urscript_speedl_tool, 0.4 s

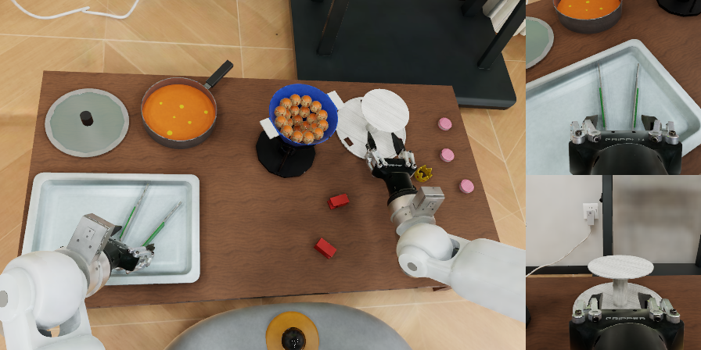R 413 798 487, -5 24 97, 100 0 5, 55. L -96 832 234, 25 83 50, 90 0 -44, 69. Camera 1068, 16 90 41, 98 -18 0

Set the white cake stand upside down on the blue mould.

speedl(in_tool([-0.001, 0.000, 0.072, 0.07, 0.00, -0.02]), a=5) # right
rq_move(115) # right
speedl(in_tool([0.000, 0.000, 0.000, 0.00, 0.00, 0.00]), a=5) # left
rq_move(79) # left
